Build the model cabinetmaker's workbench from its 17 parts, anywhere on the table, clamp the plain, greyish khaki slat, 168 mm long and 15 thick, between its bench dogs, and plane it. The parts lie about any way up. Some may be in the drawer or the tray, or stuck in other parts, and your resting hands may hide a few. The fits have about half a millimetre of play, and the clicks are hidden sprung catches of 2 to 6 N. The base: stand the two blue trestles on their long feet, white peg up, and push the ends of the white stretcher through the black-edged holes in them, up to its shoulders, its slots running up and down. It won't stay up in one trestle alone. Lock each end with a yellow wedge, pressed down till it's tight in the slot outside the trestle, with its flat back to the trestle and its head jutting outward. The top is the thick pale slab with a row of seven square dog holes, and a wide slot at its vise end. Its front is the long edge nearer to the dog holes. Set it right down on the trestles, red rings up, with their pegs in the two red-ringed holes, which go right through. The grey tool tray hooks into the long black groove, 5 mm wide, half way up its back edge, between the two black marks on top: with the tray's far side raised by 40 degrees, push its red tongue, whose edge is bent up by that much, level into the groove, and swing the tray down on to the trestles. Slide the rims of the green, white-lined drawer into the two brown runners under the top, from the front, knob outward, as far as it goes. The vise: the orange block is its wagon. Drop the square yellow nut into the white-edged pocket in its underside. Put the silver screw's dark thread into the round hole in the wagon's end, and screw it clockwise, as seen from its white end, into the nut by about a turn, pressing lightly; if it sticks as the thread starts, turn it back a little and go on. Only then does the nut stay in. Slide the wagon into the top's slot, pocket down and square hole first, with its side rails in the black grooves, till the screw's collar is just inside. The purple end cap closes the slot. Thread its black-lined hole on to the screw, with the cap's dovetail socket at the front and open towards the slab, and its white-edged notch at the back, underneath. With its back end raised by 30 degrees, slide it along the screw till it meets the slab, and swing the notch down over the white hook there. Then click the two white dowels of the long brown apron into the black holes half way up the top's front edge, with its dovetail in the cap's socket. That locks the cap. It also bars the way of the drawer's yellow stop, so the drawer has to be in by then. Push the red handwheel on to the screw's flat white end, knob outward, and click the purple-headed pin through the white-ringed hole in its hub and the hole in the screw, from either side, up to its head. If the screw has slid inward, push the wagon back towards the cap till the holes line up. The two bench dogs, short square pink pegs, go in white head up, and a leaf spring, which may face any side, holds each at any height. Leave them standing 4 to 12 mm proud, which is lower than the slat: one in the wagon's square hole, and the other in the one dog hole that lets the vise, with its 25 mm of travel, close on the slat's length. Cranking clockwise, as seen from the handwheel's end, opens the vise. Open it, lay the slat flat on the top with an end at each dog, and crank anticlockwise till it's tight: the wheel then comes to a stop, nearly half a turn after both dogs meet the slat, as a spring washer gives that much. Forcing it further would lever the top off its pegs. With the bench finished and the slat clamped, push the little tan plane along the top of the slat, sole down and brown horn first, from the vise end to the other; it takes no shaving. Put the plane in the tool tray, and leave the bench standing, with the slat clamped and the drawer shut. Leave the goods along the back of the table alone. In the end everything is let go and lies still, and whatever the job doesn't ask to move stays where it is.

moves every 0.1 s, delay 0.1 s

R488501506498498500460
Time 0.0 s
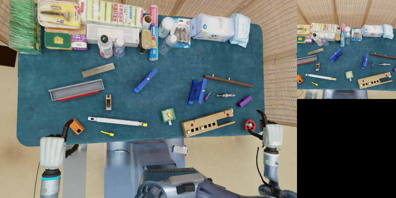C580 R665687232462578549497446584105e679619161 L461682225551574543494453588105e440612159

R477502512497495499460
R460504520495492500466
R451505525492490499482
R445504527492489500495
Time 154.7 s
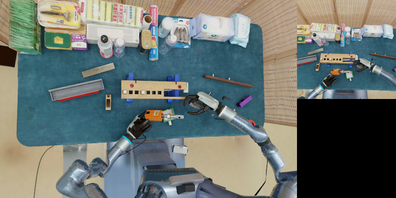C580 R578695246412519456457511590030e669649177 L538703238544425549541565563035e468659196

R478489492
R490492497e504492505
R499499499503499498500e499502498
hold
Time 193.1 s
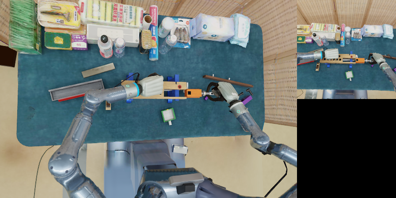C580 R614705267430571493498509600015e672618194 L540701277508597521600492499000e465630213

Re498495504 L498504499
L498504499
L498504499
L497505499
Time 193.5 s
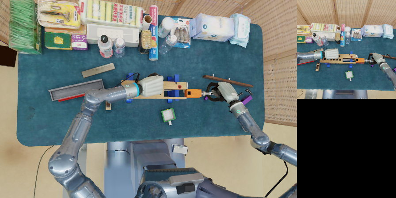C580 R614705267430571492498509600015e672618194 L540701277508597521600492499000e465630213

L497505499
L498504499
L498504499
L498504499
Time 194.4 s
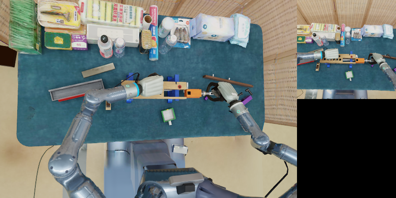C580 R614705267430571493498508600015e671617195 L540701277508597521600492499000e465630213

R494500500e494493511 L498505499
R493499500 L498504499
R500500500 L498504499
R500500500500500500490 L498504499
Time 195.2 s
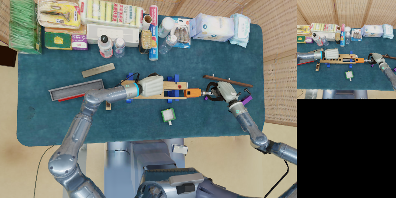C580 R613705267430571493499508600015e670615197 L540701277508597521600492499000e465630213

R500499500 L498505499
R502499500 L498505499
R506497500 L498505499
R511495500 L498504499
R509497501 L498504499
R504499501e498494502 L498504499
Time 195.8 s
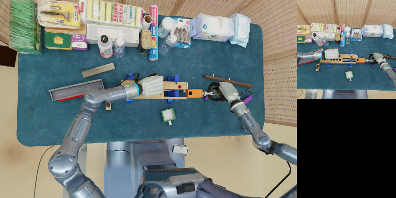C580 R615704267430571493499508600015e671614196 L540701277508597521600492499000e465630213

Re498495504 L498504499
R502500501 L498504499
R502500501 L498504499
R502500501 L498505499
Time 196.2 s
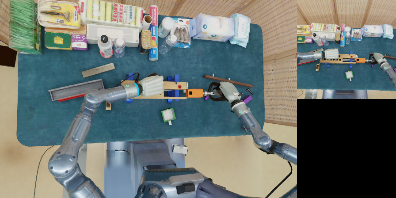C580 R616704267430571493499508600015e670612197 L540701277508597521600491499000e465630213

L497505499
L497505499
L498505499
L498505499
R502500498497501501490 L498504499
R503500497493501502490 L498504499
R501500498495500501490 L498504499
L498505499
R496502499 L497505499
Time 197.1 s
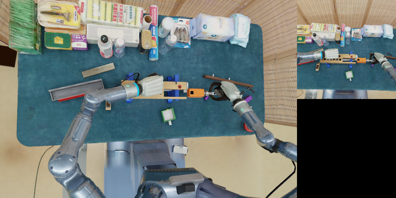C580 R617704267429570490500514599015e669609198 L540701277508597521600491499000e465630213

R493503499 L497505499
R493503499e493497510 L498505499
R494503498e493495510 L498505499
R498502499 L498505499
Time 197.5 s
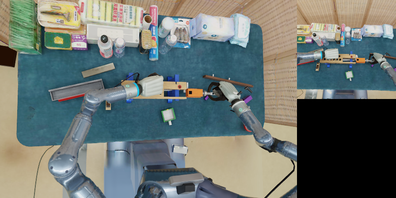C580 R615705266429570490499514599015e668609200 L540701277508597521600491499000e465630213

L498504499
L498504499
L498504499
L498504499
L498505499
L497505499
L497505499
R498500500 L498505499
R496500500499500501490 L498505499
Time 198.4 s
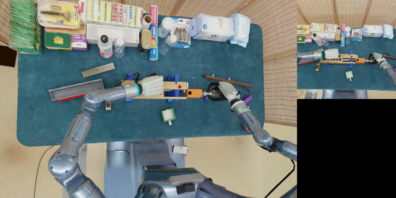C580 R615705266429570490499514599015e667608201 L540701277508597521600491499000e465630213

R494500500 L498505499
R494501499 L498505499
R494501499 L498504499
R493501499e492495509 L498504499
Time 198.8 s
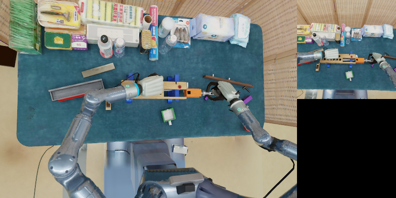C580 R613705267429570489500515599015e666608203 L540701277509597521600491499000e465630213

R491500499e491494510 L498504499
R500500500500500500490 L498505499
R500500500500500500490 L498505499
L498505499
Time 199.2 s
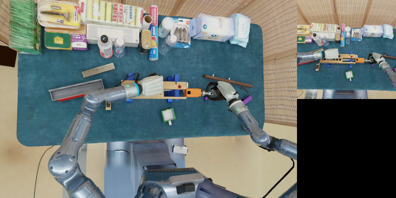C580 R613705267429570490501515599015e664607204 L540701277508597521600491499000e465630213

L498505499
L498505499
L498504499
R500499500 L498504499
R502499500 L498504499
R507497500 L498504499
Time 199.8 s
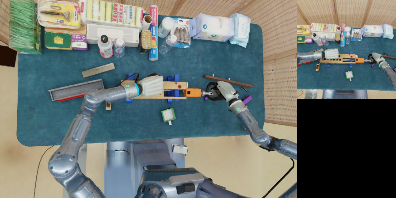C580 R613705267429570490501515599015e664606204 L540701277509597521600491499000e465630213

R511495500 L498504499
R509497501e500492499 L498504499
R504499501e497495502 L498504499
R502500500 L498505499
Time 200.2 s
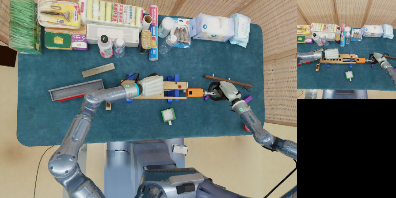C580 R615704267429570490500515599015e665605203 L540701277509597521600491499000e465630213

R503500501 L498505499
R502500501 L498505499
L498505499
L498505499
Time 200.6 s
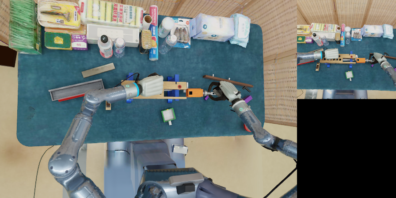C580 R616704267429570490500515599015e664604204 L540701277509597521600491499000e465630213

L498505499
L498505499
R501500499497500500490 L498504499
R502500498494501501490 L498504499
R502499498492501502490 L498504499
R502500498492501502490 L498504499
R501500499495501501490e489488508 L498504499
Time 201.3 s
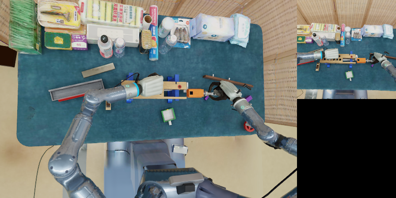C580 R617704266428568484501524597015e662600205 L540701277509597521600491499000e465630213

Re492493506 L498504499
R497502499 L498504499
R494503499 L498505499
R494504499 L497505499
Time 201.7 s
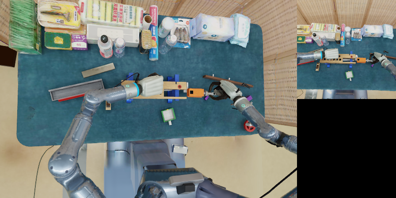C580 R616704267428567484502525597015e659598207 L540701277508597521600491499000e465630213

R495504498e491498508 L498505499
R497502499e492497507 L498505499
R498501499 L498505499
R499501499 L498505499
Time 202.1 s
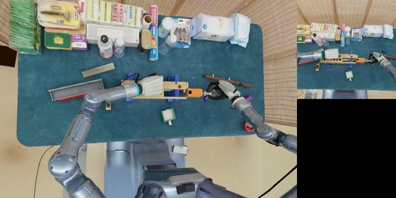C580 R615704266428567484502526597015e657597209 L540701277509597521600491499000e465630213

R499501499 L498504499
R499501498 L498504499
R499501498 L498504499
L498504499
L498504499
L498504499
R499501500500499500490 L498505499
R498501500 L498505499
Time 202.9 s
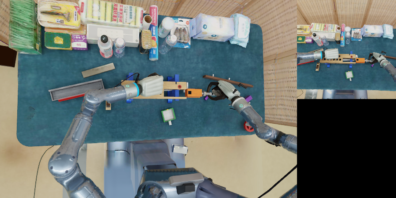C580 R615705266428567483502526597015e657597209 L540701277508597521600491499000e465630213

R498501500 L498505499
L498505499
L498505499
L498505499
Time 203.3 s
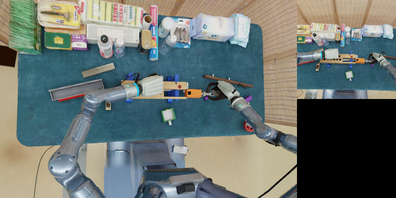C580 R614705266428567483501526597015e657598209 L540701277509597521600491499000e465630213

L498505499
L498504499
L498504499
L498504499
R499499501499498500490 L498504499
R499499501498498501490 L498504499
L498505499
L498505499
L498505499
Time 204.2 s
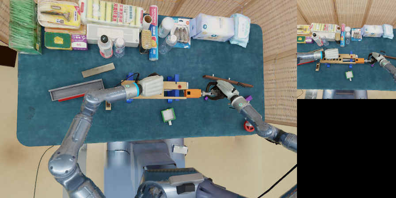C580 R613705266428566480499527596015e657598209 L540701277508597521600491499000e465630213

L498505499
L498505499
L498505499
L498505499
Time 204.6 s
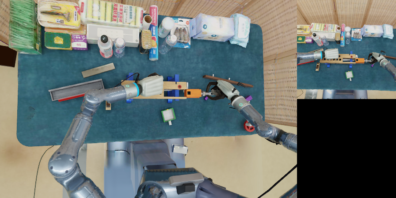C580 R614705266428566480499528596015e657598209 L540701277509597521600491499000e465630213

L498505499
L498504499
L498504499
R498500500 L498504499
R495500500 L498504499
R494500500 L498504499
R494501499 L498505499
R494502499e489496508 L498505499
